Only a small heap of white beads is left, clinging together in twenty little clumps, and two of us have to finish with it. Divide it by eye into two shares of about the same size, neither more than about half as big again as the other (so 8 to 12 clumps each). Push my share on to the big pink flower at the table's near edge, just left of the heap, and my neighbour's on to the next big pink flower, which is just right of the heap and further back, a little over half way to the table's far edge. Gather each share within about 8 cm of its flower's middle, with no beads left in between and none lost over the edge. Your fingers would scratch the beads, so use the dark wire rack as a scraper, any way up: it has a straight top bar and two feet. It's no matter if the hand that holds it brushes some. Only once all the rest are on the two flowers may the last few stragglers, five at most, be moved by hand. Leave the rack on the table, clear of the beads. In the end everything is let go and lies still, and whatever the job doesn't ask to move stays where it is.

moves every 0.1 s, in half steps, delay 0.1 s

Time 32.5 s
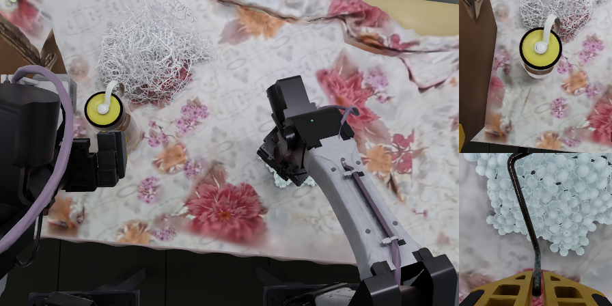C578 R537692279497600494573498431005 L457631280502588547600497502094

R563484548504542501497
R556484541504538501497
R558484542504540499497
R565484547506544499497
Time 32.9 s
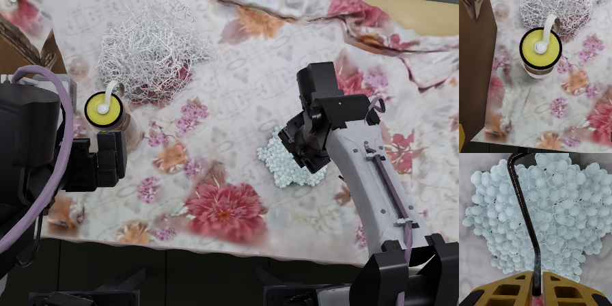C578 R546693285496600495558499419005 L457631280502588547600497502094

R558484540504538499497
R557486534504538499497
R553484533504536499497
R553484533504536499497
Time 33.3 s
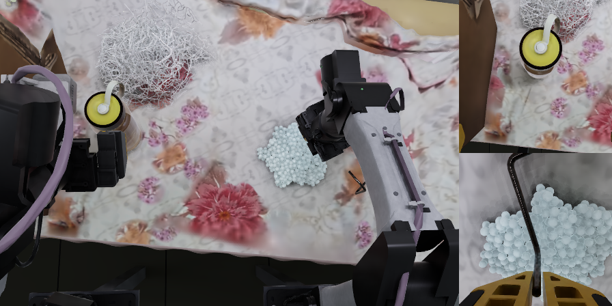C578 R554693292495600497541499409005 L457631280502588547600497502094

R546484528502530500497
R538484523502526500497
R535484521504522499497
R533484518504520499497
